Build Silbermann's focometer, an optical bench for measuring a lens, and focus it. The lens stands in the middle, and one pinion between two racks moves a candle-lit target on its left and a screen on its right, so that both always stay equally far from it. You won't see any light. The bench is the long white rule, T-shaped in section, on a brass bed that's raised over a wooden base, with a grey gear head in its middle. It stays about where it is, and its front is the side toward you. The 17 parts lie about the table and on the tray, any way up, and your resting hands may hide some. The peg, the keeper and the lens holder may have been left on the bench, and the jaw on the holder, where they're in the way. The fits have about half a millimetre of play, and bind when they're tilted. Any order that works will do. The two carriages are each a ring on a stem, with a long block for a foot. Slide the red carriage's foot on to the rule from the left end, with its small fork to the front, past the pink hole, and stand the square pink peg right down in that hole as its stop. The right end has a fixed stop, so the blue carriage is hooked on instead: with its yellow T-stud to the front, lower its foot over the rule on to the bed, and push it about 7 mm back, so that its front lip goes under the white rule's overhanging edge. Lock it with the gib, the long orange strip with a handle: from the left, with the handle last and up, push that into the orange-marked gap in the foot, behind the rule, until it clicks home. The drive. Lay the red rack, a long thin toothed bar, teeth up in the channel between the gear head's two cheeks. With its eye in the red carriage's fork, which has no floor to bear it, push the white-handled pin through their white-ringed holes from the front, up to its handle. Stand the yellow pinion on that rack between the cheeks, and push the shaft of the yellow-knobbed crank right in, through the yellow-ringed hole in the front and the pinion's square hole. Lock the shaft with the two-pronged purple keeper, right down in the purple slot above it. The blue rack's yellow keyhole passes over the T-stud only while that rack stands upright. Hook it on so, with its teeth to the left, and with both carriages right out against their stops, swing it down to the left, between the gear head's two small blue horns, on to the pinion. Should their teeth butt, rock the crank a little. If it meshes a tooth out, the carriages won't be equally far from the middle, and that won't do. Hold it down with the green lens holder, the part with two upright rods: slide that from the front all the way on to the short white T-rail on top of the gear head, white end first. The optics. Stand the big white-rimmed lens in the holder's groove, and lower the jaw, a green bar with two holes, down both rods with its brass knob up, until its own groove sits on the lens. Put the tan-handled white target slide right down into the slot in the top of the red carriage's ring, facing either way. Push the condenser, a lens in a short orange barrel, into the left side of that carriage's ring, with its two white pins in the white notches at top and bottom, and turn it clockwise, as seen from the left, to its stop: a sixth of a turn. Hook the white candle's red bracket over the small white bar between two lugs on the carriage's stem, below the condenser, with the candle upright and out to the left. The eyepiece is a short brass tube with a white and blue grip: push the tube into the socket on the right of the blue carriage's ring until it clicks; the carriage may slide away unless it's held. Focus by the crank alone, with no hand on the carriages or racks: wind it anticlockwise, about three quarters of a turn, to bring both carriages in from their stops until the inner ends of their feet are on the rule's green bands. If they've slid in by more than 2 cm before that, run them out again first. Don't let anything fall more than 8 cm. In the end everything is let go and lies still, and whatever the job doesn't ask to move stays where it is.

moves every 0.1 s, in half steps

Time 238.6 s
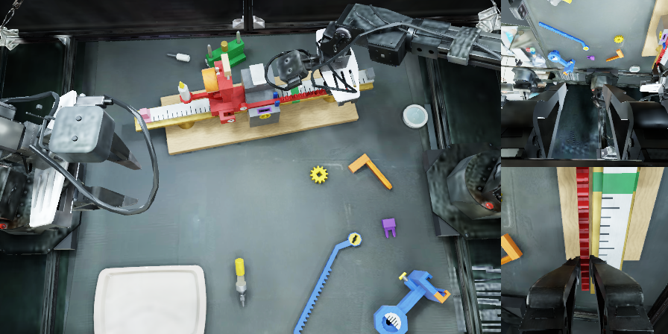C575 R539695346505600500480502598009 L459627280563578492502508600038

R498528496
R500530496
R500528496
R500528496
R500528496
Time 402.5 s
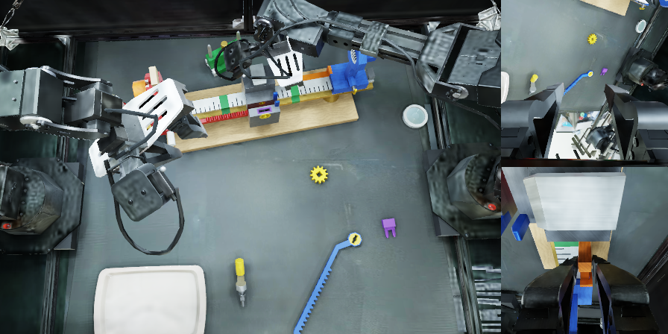C575 R520694356525597506480499598014 L475634297552585508577450539043

R523498511
R522498509
R522498509
R524500509
R522500509
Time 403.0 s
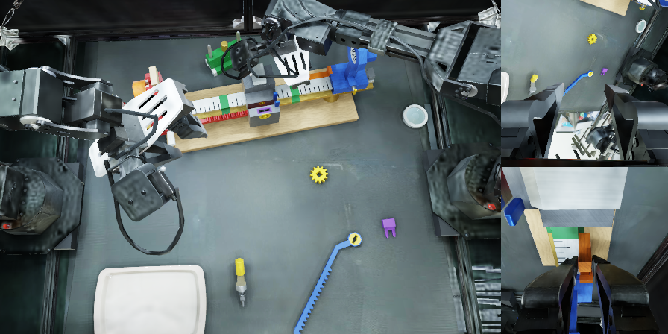C575 R523694356525597506480499598014 L475634297552585508577450539043

R522500509
R524500509
R522498509
R524498509
R526498509
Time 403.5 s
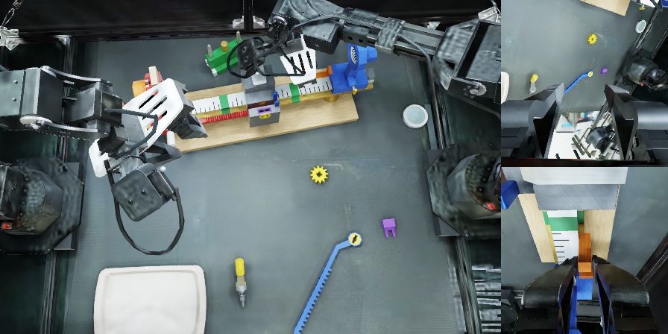C575 R526694357525597506480499598014 L475634297552585508577450539043

R524498509
R522498509
R524500509
R524500509
R524500507
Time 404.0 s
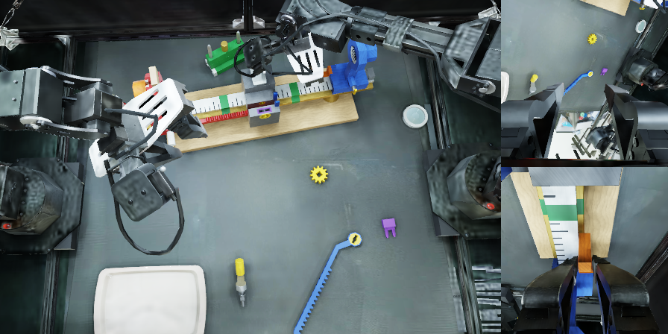C575 R529694358525597506480499598014 L475634297552585508577450539043

R524500509
R522498509
R524498509
R524498509
R524498509
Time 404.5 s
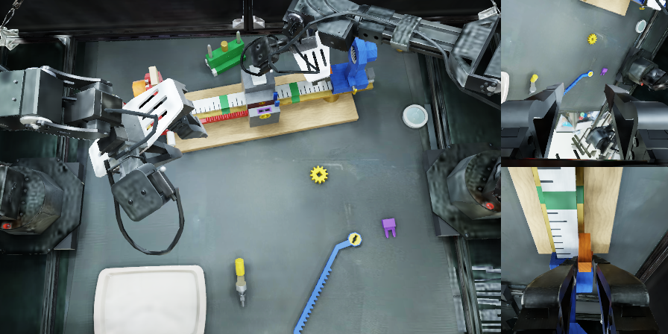C575 R532694358525597506480499598014 L475634297552585508577450539043

R522498509
R524500507
R522498507
R524500507
R524500507
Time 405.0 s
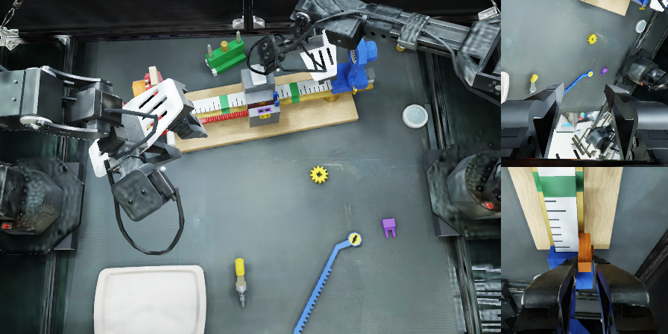C575 R535694359525597506480499598014 L475634297552585508577450539043

R524500507
R518498509
R514498507
R512500505
R512500507
R512498507
R512498507
R512500505
R510498505
R512500505
R514500505
R516500507
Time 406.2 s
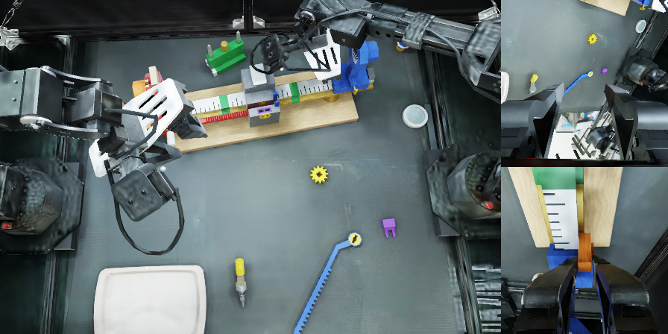C575 R537694359525597506480499598014 L475634297552585508577450539043

R520500507
R524498509
R522498509
R524498509
R524500509
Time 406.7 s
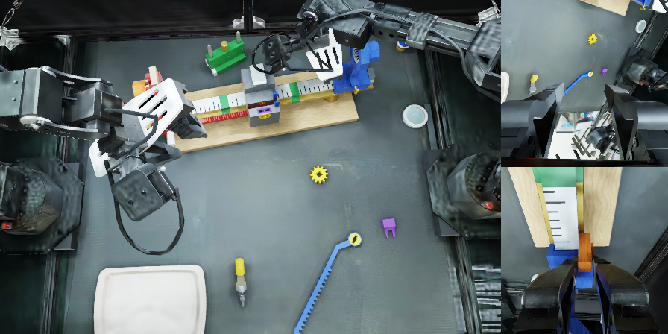C575 R537694359524597507479498598014 L475634297552585508577450539043

R522498509
R522500509
R522500509
R522500509
R524500509498502494490
R522500509
R522500509
R522500509
R522500509
R525500511498502494490
R527500511498502494490
R529500512
R531500512
R529500512
R531500512498502494490
